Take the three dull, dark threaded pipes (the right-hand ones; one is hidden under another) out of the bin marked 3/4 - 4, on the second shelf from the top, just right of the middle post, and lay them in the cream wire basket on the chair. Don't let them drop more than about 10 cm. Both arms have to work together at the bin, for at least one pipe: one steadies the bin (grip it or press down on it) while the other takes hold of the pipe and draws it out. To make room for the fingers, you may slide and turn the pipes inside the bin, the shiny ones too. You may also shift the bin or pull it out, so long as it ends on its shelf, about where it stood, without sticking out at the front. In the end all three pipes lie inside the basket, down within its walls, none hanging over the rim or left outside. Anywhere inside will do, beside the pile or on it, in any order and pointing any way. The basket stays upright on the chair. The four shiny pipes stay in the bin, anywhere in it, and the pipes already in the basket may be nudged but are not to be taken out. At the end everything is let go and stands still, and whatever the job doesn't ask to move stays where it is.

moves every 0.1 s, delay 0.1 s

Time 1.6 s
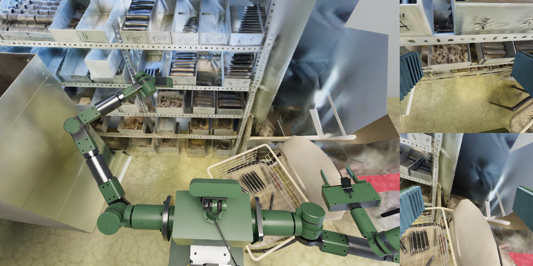C557 R631701337505532595596471505086e699719267 L449719478515575565599490488086e377679375

L478486556513493506500e524489506
L481485543511495505500e519491504
L486486530508497504500e514493502
L493490517505499503500e509495501
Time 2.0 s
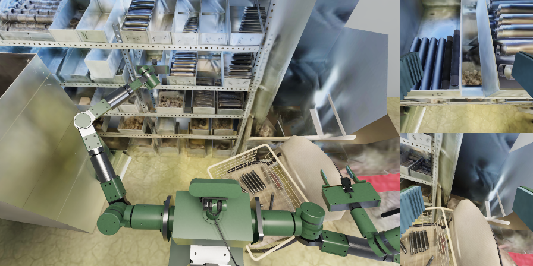C557 R631701337505532595596471505086e699719267 L440714499503564577600498497086e386676377

L500495506e504498500
L502499500
L502500499
L502499499
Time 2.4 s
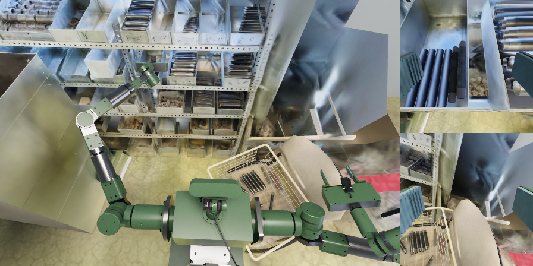C557 R631701337505532595596471505086e699719267 L439712501502562578600500497086e387675378

L502499499
L503499499
L503500500
L502500500
L502499499
L502499499
L502500499
L503500499
L503499500
L502499500
L502499499
L502499499
L502499499
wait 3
L501505504499500500460
L501509508499500500460
